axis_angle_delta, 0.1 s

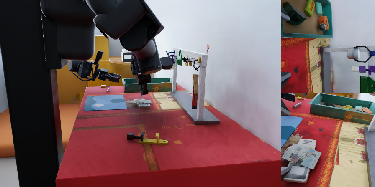R 236 -14 103, 5 73 -68, 18 -68 -71, 85. L 156 266 88, 95 -13 -28, -13 -99 0, 87. Camera 73 -1070 334, 15 96 -24, 99 -15 0

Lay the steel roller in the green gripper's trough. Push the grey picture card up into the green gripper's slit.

right position: 0.1 0.5 0.1; rotation: -0.92 0.13 -0.38 2.7; gripper: 8.5
left position: -1.8 1.2 -0.9; rotation: 0.30 0.93 -0.22 2.4; gripper: 8.7
